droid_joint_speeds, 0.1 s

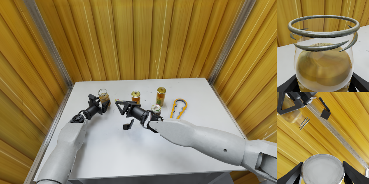R joints -47 -30 79 91 83 -12 -3, 617 151 211, 59 81 0, -59 43 69, 57. L joints 17 23 -10 -64 24 -7 33, 754 278 84, 85 -53 -8, -53 -85 2, 64. Torso joints -310. Base. Camera 154 59 747, 71 0 -70, 0 -100 0

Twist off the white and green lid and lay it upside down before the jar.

[0.46, 0.12, -0.69, 0.00, -1.46, 0.41, -0.18, 0.82, 0.14, -0.12, 0.02, 0.40, -0.08, -0.18, -0.35, 0.74, 0.000, 0.000, 0.000, 0.00]
